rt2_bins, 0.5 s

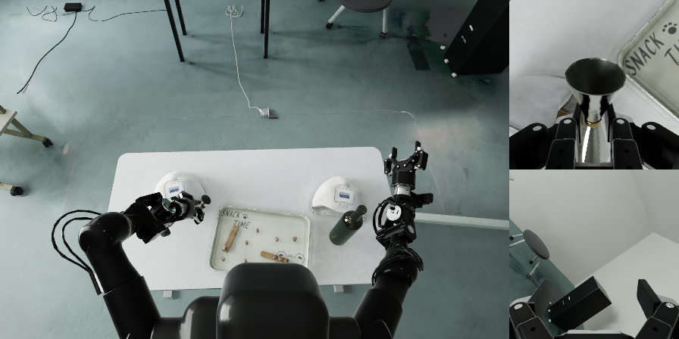R 620 -526 294, 97 -22 14, -24 -51 82, 87. L 450 219 110, 42 -27 -86, -78 -59 -20, 23. Camera 13 0 1235, 47 1 -88, 2 -100 0

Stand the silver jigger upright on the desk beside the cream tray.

0 128 128 128 128 128 128 0 183 80 130 46 88 179 243
